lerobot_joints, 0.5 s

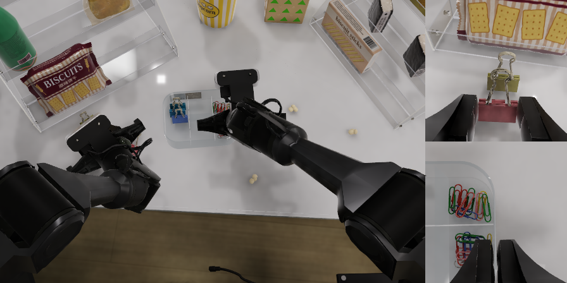R joints 41 114 -76 -26 34 58, 363 -32 44, 42 4 -91, 11 -99 1, 2. L joints -42 115 -42 -91 -53 19, 330 250 30, 64 55 -54, 66 -75 1, 30. Camera 7 6 850, 36 1 -93, 4 -100 0
{"right_j1.pos": 41.0, "right_j2.pos": 114.0, "right_j3.pos": -75.9, "right_j4.pos": -26.1, "right_j5.pos": 34.1, "right_j6.pos": 57.6, "right_grip.pos": 3, "left_j1.pos": -41.7, "left_j2.pos": 114.9, "left_j3.pos": -41.9, "left_j4.pos": -91.4, "left_j5.pos": -53.5, "left_j6.pos": 19.4, "left_grip.pos": 34}

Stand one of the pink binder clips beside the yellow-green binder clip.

{"right_j1.pos": 41.0, "right_j2.pos": 114.0, "right_j3.pos": -75.9, "right_j4.pos": -26.1, "right_j5.pos": 34.1, "right_j6.pos": 57.6, "right_grip.pos": 0, "left_j1.pos": -41.4, "left_j2.pos": 117.3, "left_j3.pos": -43.0, "left_j4.pos": -87.5, "left_j5.pos": -59.1, "left_j6.pos": 17.5, "left_grip.pos": 31}
